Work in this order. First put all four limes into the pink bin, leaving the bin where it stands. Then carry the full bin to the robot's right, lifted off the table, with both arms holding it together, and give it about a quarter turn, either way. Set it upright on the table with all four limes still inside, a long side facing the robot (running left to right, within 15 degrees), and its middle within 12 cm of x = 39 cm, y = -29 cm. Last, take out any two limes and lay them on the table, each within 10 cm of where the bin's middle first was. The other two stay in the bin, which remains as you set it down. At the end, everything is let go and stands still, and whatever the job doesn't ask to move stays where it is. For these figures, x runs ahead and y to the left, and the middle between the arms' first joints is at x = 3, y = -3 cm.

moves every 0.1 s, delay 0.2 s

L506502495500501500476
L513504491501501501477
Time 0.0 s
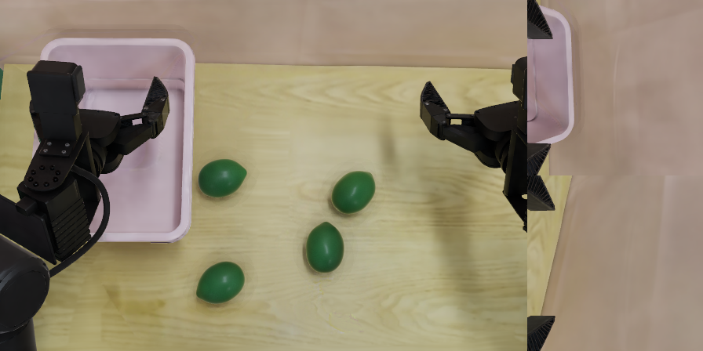C578 R563695328484560578598499521108e594684213 L451691326509556582600497491108e431685207

L523505485500502501480
L530507480499503501491e494498485
L532505479499503501500e493498487
L530507478498503503500
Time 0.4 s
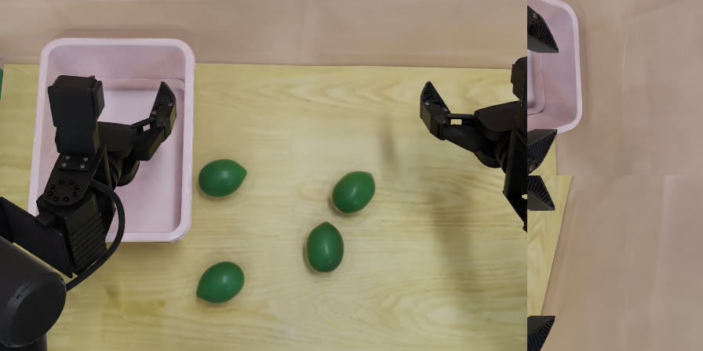C578 R563695328484560578598499521108e594684213 L455693323509556582600499490087e432685204

L533505478498503502500
L534505479497503501500
L532505479496503501500e506502499
L533505479497503500500e502501500
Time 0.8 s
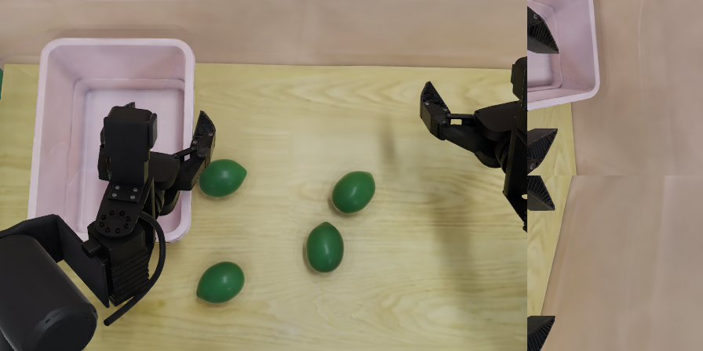C578 R563695328484560578598499521108e594684213 L469696313510559580599502487085e434686199

L529509481496502501500
L531510479495502501500
L532509479496502500500e507502499
L531510478496503500500e499500498
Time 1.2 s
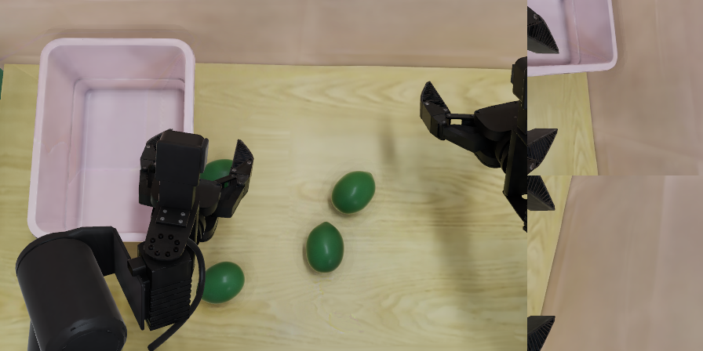C578 R563695328484560578598499521108e594684213 L481699305510564576599503484085e438687199

L528517477494503501500
L528517478494502501500
L528518477494502500500e499500497
L527519477495503500500e491498499
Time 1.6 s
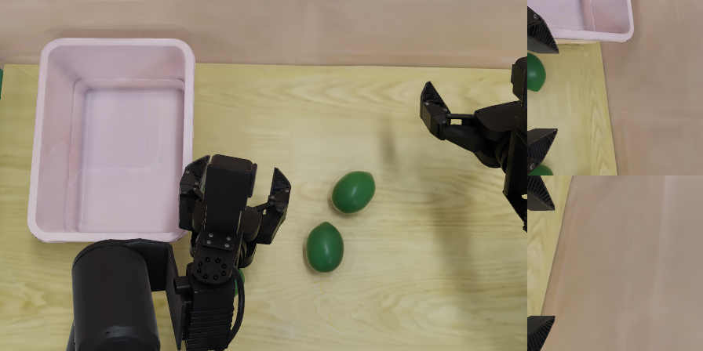C578 R563695328484560578598499521108e594684213 L491702297512568573598503482085e442688198

L524522478495503501500
L525521478495502501500
L525521477494502500500e502500497
L525521476494502500500e499500498
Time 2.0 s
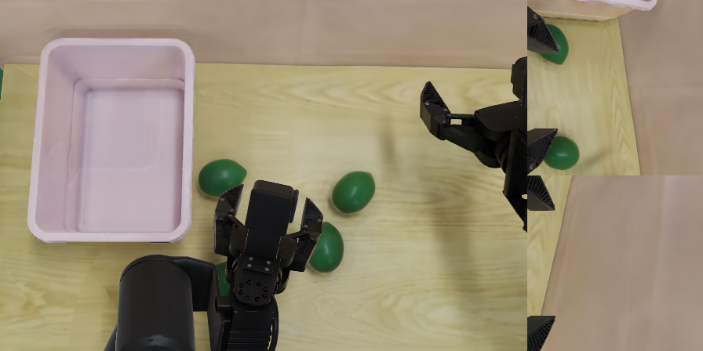C578 R563695328484560578598499521108e594684213 L503710288513573567598502479085e443688195

L520521480495502501500
L518517482496502501500
L515514485496502500500
L509509491
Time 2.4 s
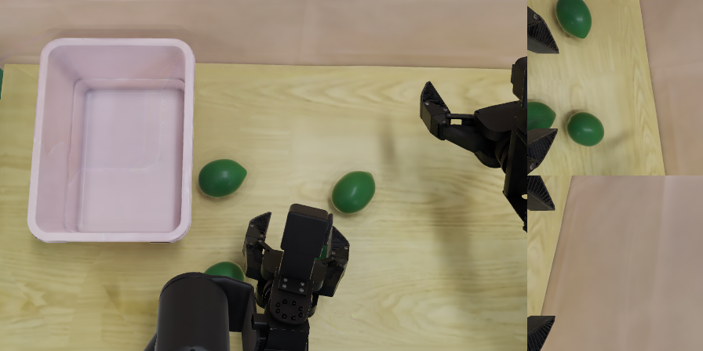C578 R563695328484560578598499521108e594684213 L512717279514577562597501477085e444688194

L507507493
L508507493498500500500
L509508491
L506507493
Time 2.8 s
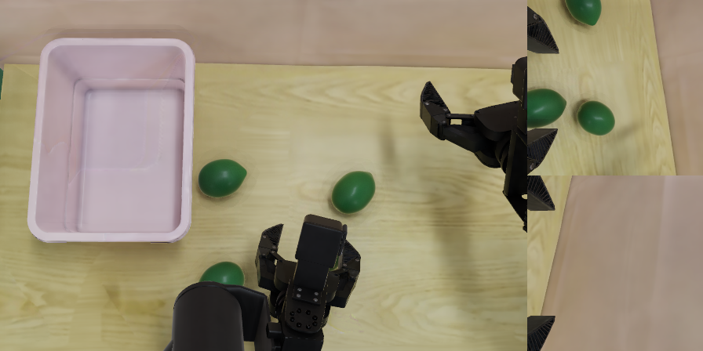C578 R563695328484560578598499521108e594684213 L515720276515579560597500476085e446688192

L505507494498501501500
L505507494
L506505495
L505505495498500500500
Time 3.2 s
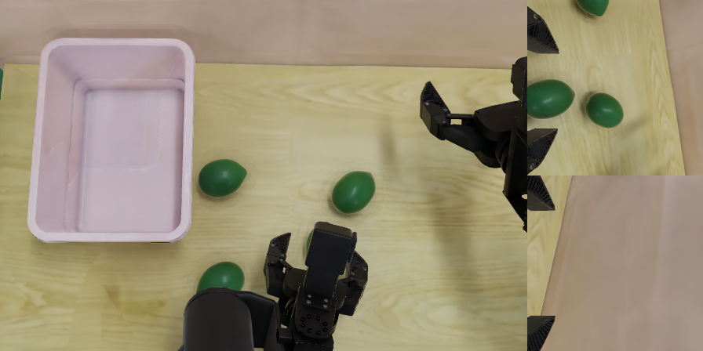C578 R563695328484560578598499521108e594684213 L518723273515580558597500475085e447688191

L504504496
L501503498
L500502499
L500502499
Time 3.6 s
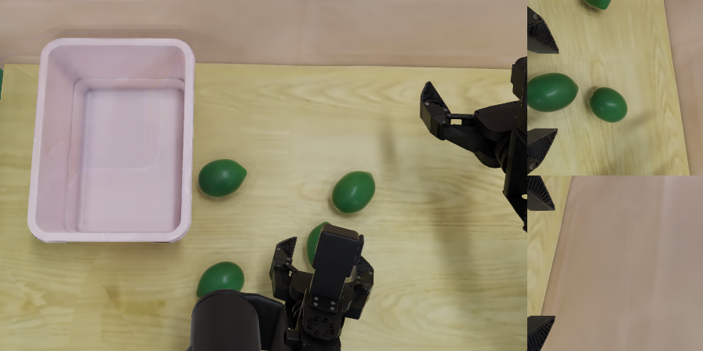C578 R563695328484560578598499521108e594684213 L520724272515581556597499475085e449688191

L500502499
L500502499
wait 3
L500511503501498500500
L501519506502496500500
L501521504501496500500
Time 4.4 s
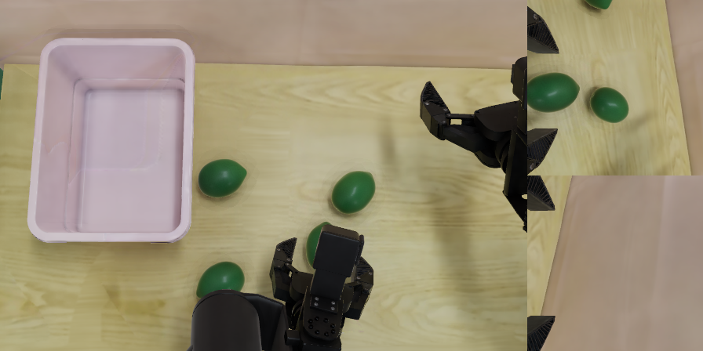C578 R563695328484560578598499521108e594684213 L520725272515581557597499476085e449688191

L502511501
L501509501501498500500
L501510503502497500500
L501511501501498501500
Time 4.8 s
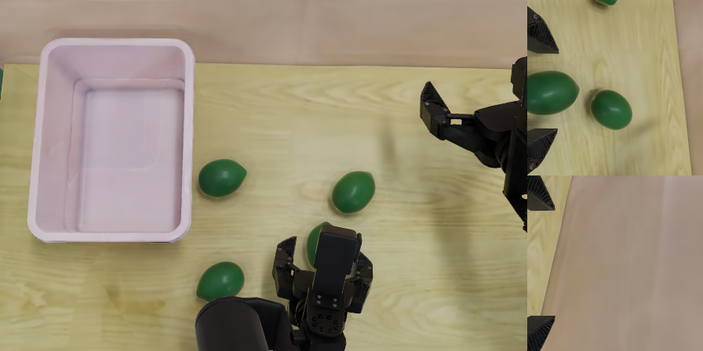C578 R563695328484560578598499521108e594684213 L520731274512580559598499480085e447688191

L501509500501498500500e494500504
L501507501e494500505
L499507502502499501500
L500506503502498500500
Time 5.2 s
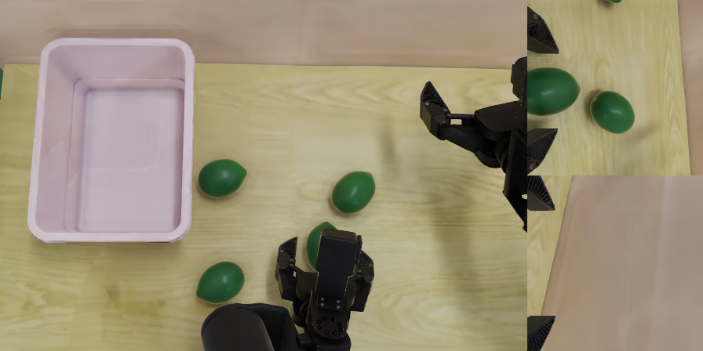C578 R563695328484560578598499521108e594684213 L520735275510579560599500484085e446688191

L501507502
L500504501
hold
hold
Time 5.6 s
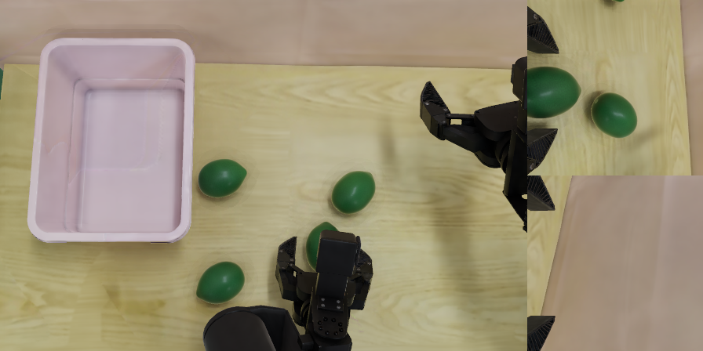C578 R563695328484560578598499521108e594684213 L520737275509578562599500486085e446688191

hold
L500499501501499500460
L500499501501499500460
L501500499500500500460
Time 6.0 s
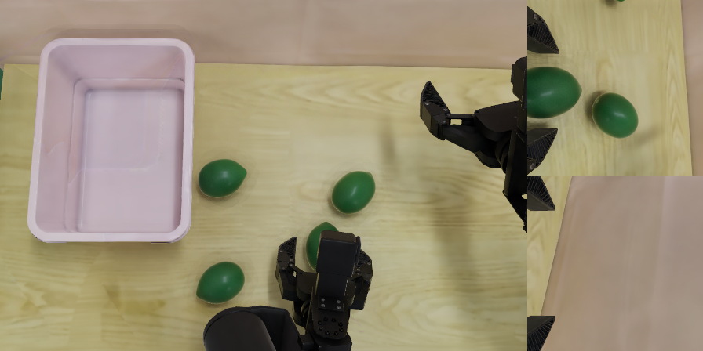C578 R563695328484560578598499521108e594684213 L520737276509578562599500486082e446688191

L500500499500500500478
L492492506501500500482
L483484512502499500482e486499508
L472469522505498500482e480498510
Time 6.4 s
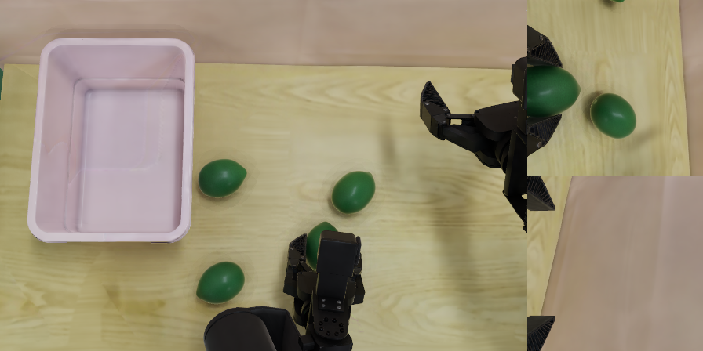C578 R563695328484560578598499521108e594684213 L520737276508578562599500487056e446688191

L467459528507498499490
L464454528507497499490
L463453527507497499490
L464453527507497499490
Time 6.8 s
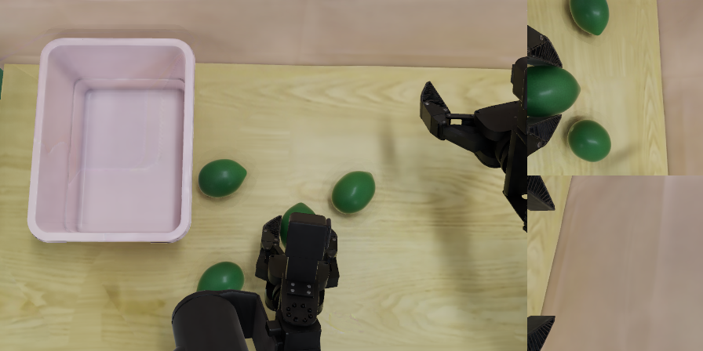C578 R563695328484560578598499521108e594684213 L509726282507575566599501488056e438687194

L463453526507497499490e492498504
L463454526507497499490e495499504
L461455525507496498490
L461461525506496499490
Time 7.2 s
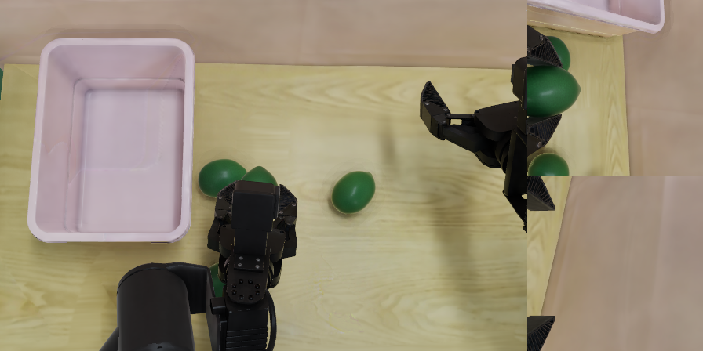C578 R563695328484560578598499521108e594684213 L495710292506570571600501491056e433685197

L461466524505496500490
L464475523504496500490e493497510
L466481521503496500490e493497508
L468492520501496499490
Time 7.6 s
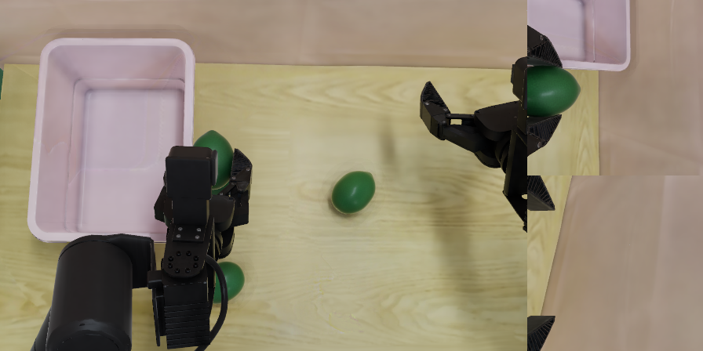C578 R563695328484560578598499521108e594684213 L480697301504566575600499495056e428684201

L466501521500496500490
L468510519499496500490
L470515519498496500490
L481511511
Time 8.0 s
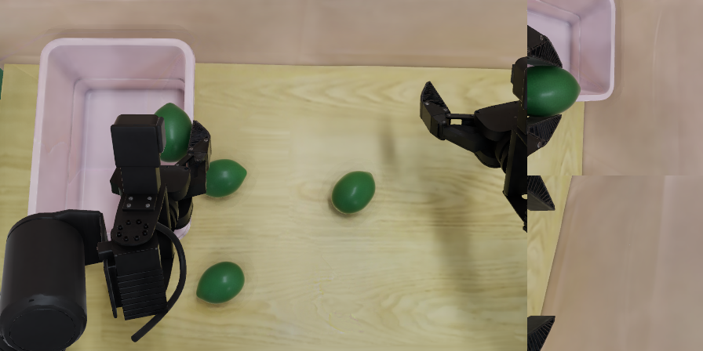C578 R563695328484560578598499521108e594684213 L468695308502565576600498499056e424682203

L483512511499498501490
L481519514498498500490
L484514509
L486515509499498501490
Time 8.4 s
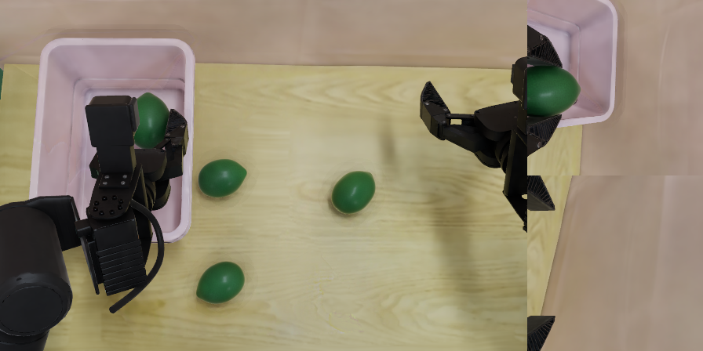C578 R563695328484560578598499521108e594684213 L460701313499568574600498502056e421680204

L484522513498498501490
L488517508
L489516508498499500490
L486523512498498500490
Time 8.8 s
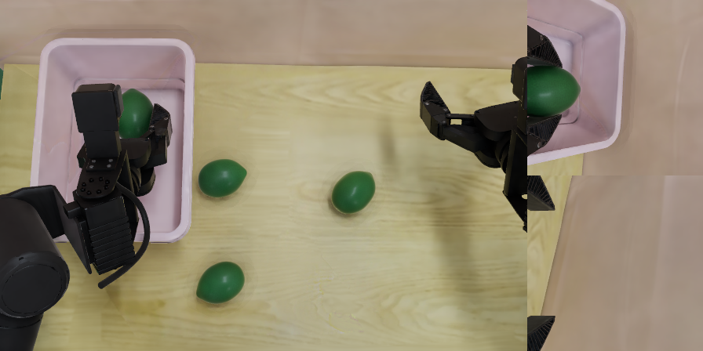C578 R563695328484560578598499521108e594684213 L454709317497570571600500505056e420680204

L488517508e502501502
L491518508498499500490
L488524512498499500490
L489517508
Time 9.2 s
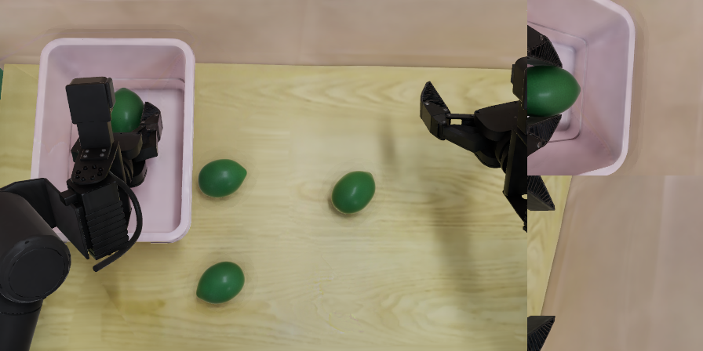C578 R563695328484560578598499521108e594684213 L450716320495572570600500507056e419679205

L493515507
L492517510499499500490
L490519508
L494509506
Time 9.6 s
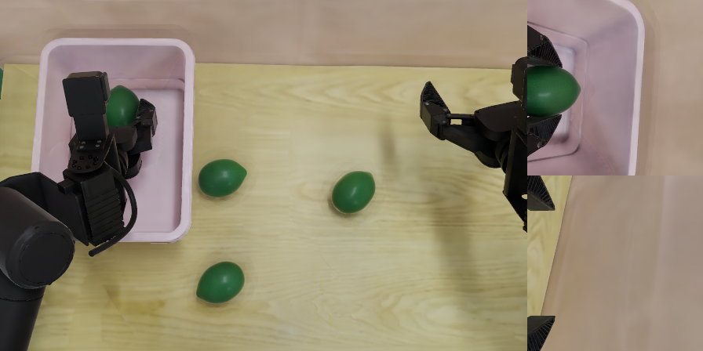C578 R563695328484560578598499521108e594684213 L446725324495573568600500508056e419679207

L496508504499500500490
L495508505
L494508506
L495507505500499501490
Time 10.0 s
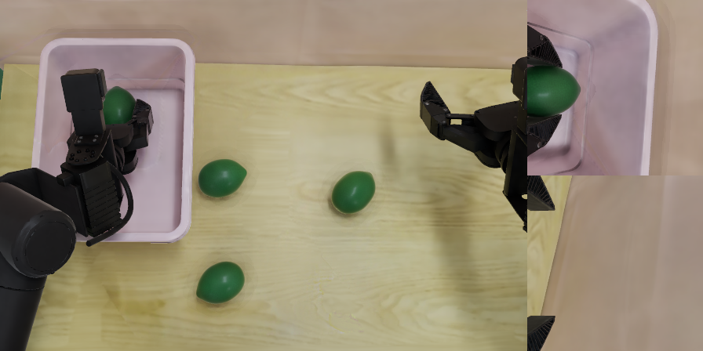C578 R563695328484560578598499521108e594684213 L444730326495575566600500508056e419679209

L496506504
L498505504
L498505504499500500490
L497505504
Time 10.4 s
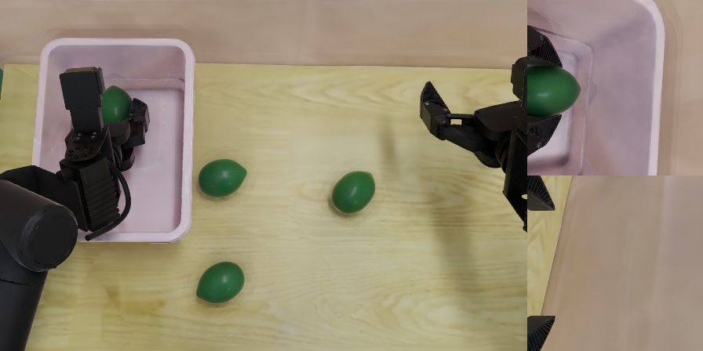C578 R563695328484560578598499521108e594684213 L442733327494575566600501509056e419678210

L498502504
L499500502
L500499502
L500499502
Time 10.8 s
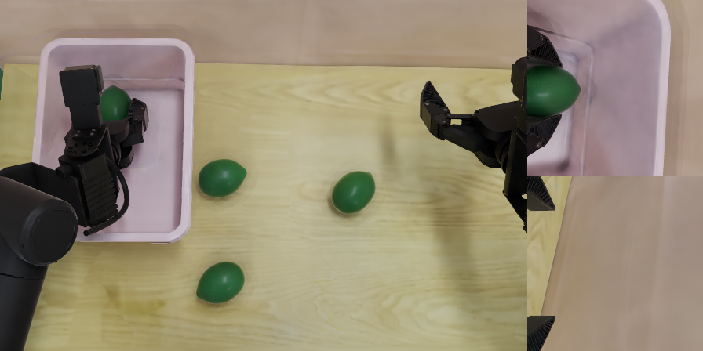C578 R563695328484560578598499521108e594684213 L441735328494576565600501509056e419678211

L500499502
L500498502
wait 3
L500500500500500500514
L500500500500500500511
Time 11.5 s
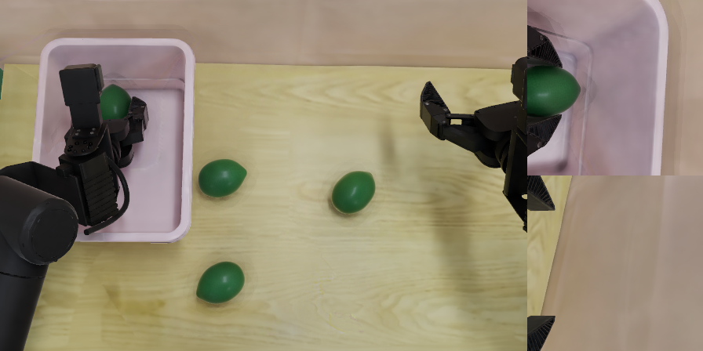C578 R563695328484560578598499521108e594684213 L441735328494576565600501509056e419678211

L503490492500499499509
L506480484
L513467475502500498500
L516459468502501497500
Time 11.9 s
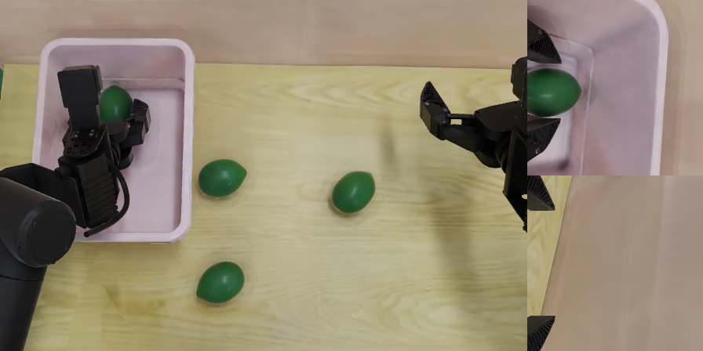C578 R563695328484560578598499521108e594684213 L441733326493576565599501510065e419679210

L519458464503502496500
L519458465504502496500
L522462462503503496500
L523463461503504496500
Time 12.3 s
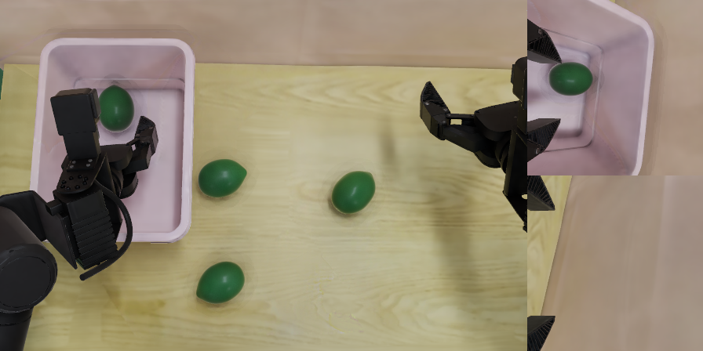C578 R563695328484560578598499521108e594684213 L448717314497574567599496509065e419679200

L523469463502504497500
L521475466501504497500e505500479
L521480470500505497500
L520483472500504498500
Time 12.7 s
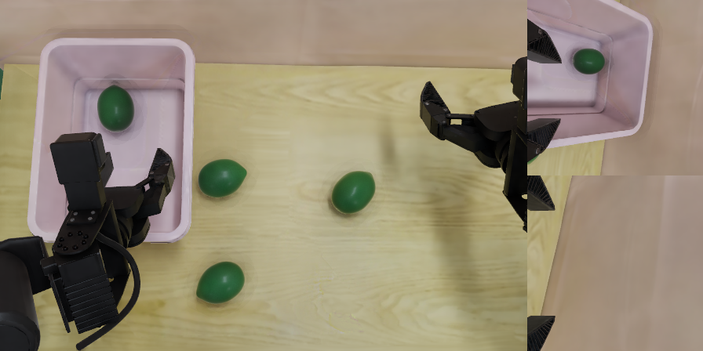C578 R563695328484560578598499521108e594684213 L457704299505572569599490504065e419678190

L521487472500505498500
L523490470499506498500
L522495470497505499500
L523498470497506499500
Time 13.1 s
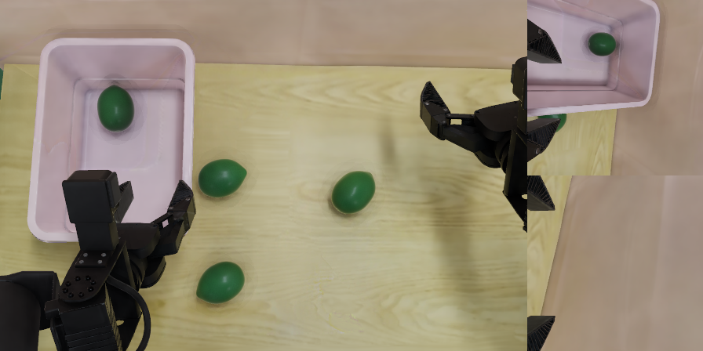C578 R563695328484560578598499521108e594684213 L465698287512573568599486498065e420678184

L524504470496507500500
L524509469495507501500
L522514471495507502500
L519519473495507503500
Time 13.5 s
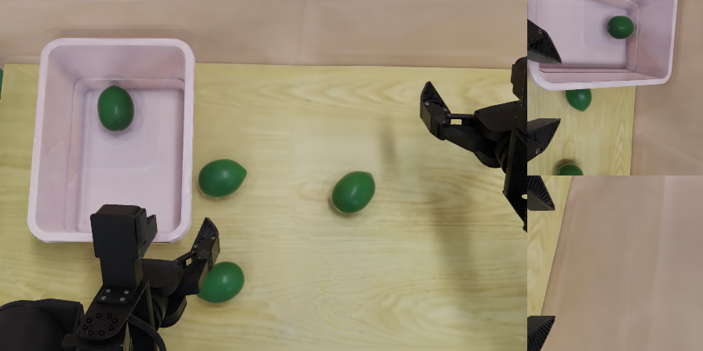C578 R563695328484560578598499521108e594684213 L473698277516576563599485492065e421677179

L516524476495506504500e499496492
L514527478495506504500e498495492
L509528481496506504500
L504527485497504504500
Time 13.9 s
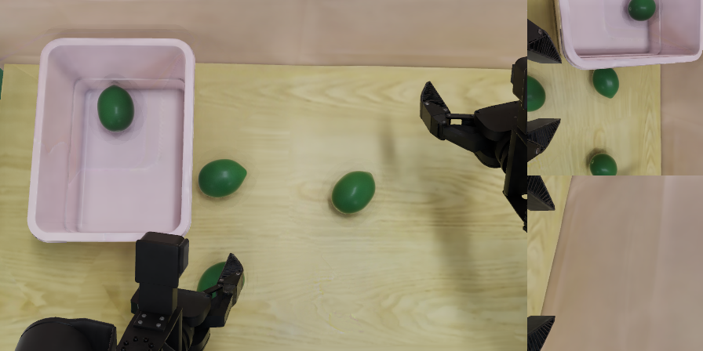C578 R563695328484560578598499521108e594684213 L480707267517581556598490484065e422676175

L503522487497503503500
L503513491497502502500e493496500
L501511494e491495502
L500512496500502502500
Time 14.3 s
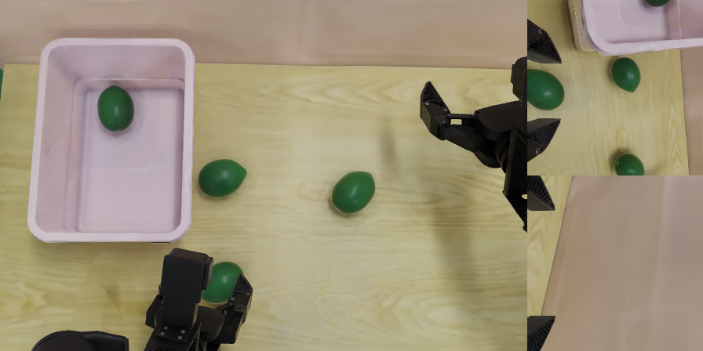C578 R563695328484560578598499521108e594684213 L482716262516584552598494480065e422674172

L499512494499502502500
L500510494
L499509496499501501500
L500509496
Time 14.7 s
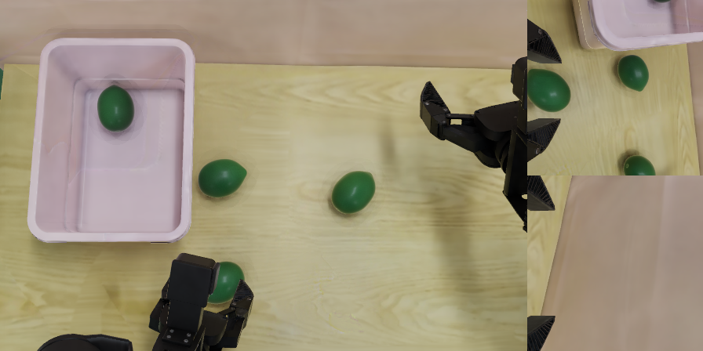C578 R563695328484560578598499521108e594684213 L482720261515584552597496478065e419673172

L500509496499501502500
L500509495
L500506497
L500503498
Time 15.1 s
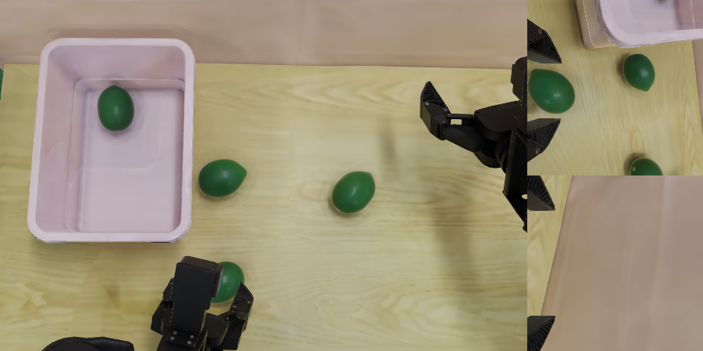C578 R563695328484560578598499521108e594684213 L482723260514585551597498477065e419672172

L499501498e495498502
L499501498e495498502
hold
hold
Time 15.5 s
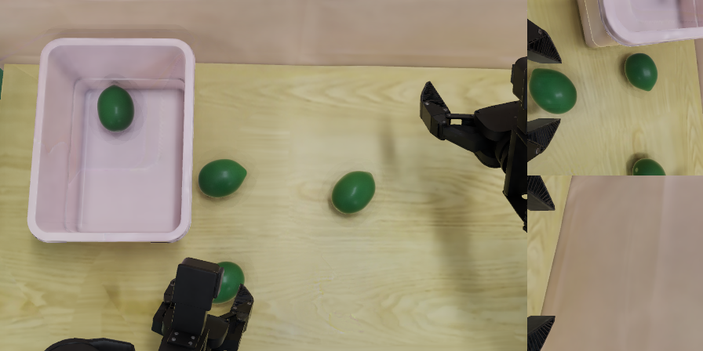C578 R563695328484560578598499521108e594684213 L482724259514585551597498477065e418672172

hold
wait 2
L502511502499502501527
L503519505498503502527
L502519505498503502521
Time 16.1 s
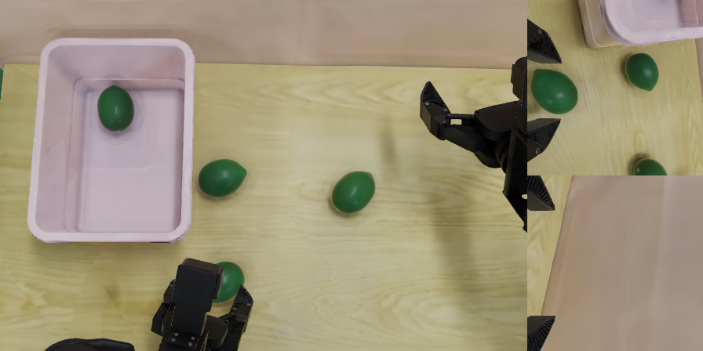C578 R563695328484560578598499521108e594684213 L482725259514585550597498476068e418672173

L502510504499501500508
L501508503499501500500
L501509503499502501500
L501510503
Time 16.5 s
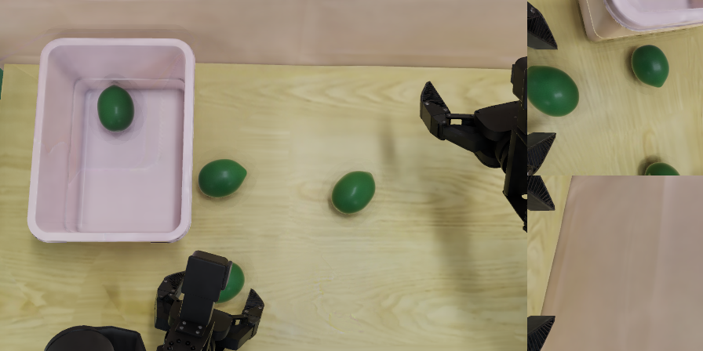C578 R563695328484560578598499521108e594684213 L483731261514587548596499473092e418674176

L501508503500502500500
L501507502500502500500
L500506503500502501500
L501506502
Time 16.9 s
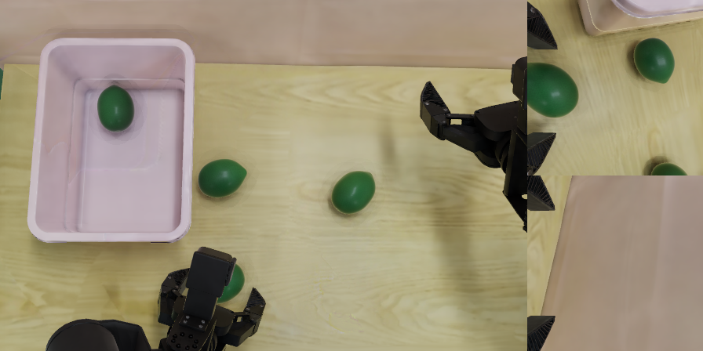C578 R563695328484560578598499521108e594684213 L483735261515587547596500471092e418674178

L500506502499501501500
L500503501
hold
hold
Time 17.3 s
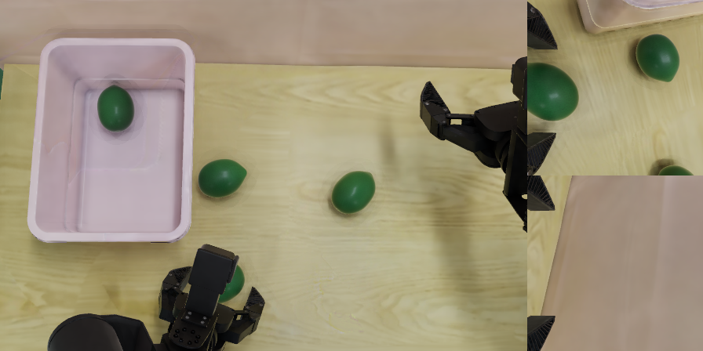C578 R563695328484560578598499521108e594684213 L483737262514588545595501469092e418675179

hold
L500500500500500500460
L500500500500500500460
L500500500500500500460
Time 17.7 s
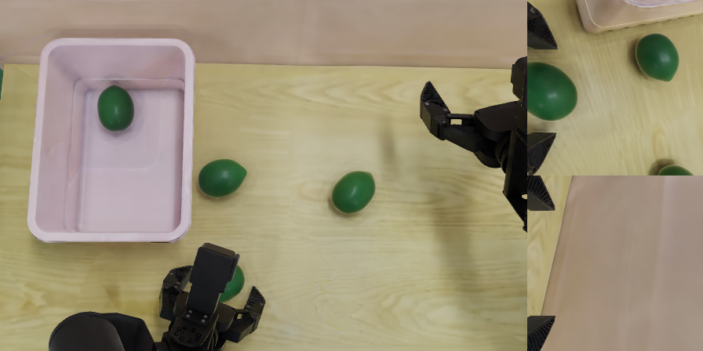C578 R563695328484560578598499521108e594684213 L483737262514588545595501469089e418675180

L500500500500500500469
L504487503501499499474
L507475505502498497474
L511456512505496494474
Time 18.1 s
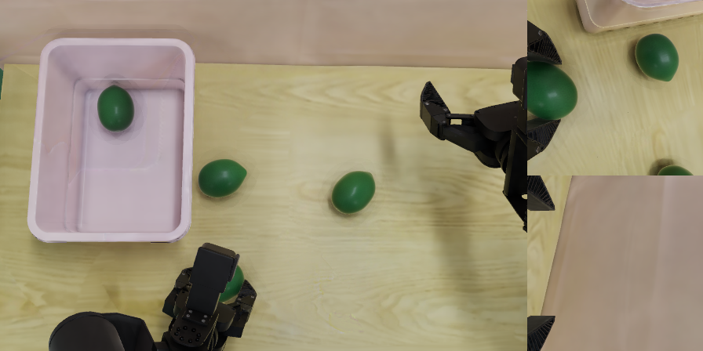C578 R563695328484560578598499521108e594684213 L483737262514588545595501469063e419676180

L511446515506495494490
L508441519508494492490
L503441523509493491490e498503512
L493444526509491492490e491499512
